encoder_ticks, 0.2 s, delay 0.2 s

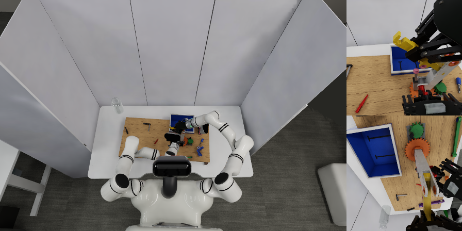R joints 53 83 -114 -72 -85 -66 313, 412 -20 291, 12 64 -75, -99 17 -2, 13. L joints -70 -115 153 92 165 80 -280, 370 -49 189, 63 -19 -76, -17 -98 10, 12. Camera -162 13 1510, 48 -2 -87, -1 -100 2
2647,2996,747,1226,1082,1302,5606,13,1254,743,3788,3092,3920,2964,-1141,12

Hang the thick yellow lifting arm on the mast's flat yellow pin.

2683,2998,729,1237,1066,1289,5640,0,1187,749,3822,3074,3870,2963,-1192,0
